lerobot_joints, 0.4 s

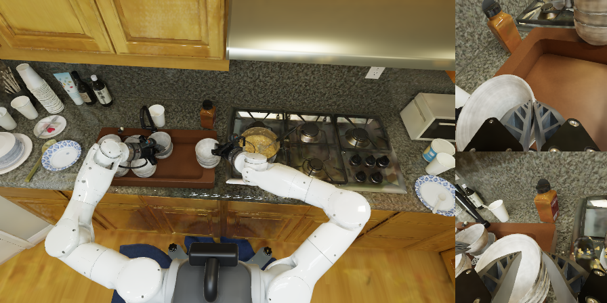R joints 33 -47 -28 -112 145 5 -34, 566 4 218, 73 44 -52, 32 -90 -31, 26. L joints 12 -22 -21 -80 -37 24 -54, 598 271 128, 56 -50 -66, -81 -51 -30, 3. Camera -81 -24 1113, 56 -1 -83, 2 -100 2
{"right_j1.pos": 33.3, "right_j2.pos": -47.1, "right_j3.pos": -27.8, "right_j4.pos": -111.5, "right_j5.pos": 145.0, "right_j6.pos": 4.5, "right_j7.pos": -33.7, "right_grip.pos": 30, "left_j1.pos": 12.5, "left_j2.pos": -21.5, "left_j3.pos": -20.6, "left_j4.pos": -79.6, "left_j5.pos": -37.5, "left_j6.pos": 23.6, "left_j7.pos": -54.0, "left_grip.pos": 4}

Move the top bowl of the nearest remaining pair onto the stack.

{"right_j1.pos": 38.9, "right_j2.pos": -56.3, "right_j3.pos": -21.2, "right_j4.pos": -109.7, "right_j5.pos": 153.9, "right_j6.pos": 4.7, "right_j7.pos": -43.0, "right_grip.pos": 32, "left_j1.pos": 7.1, "left_j2.pos": -15.8, "left_j3.pos": -24.4, "left_j4.pos": -92.2, "left_j5.pos": -40.9, "left_j6.pos": 29.8, "left_j7.pos": -59.5, "left_grip.pos": 0}
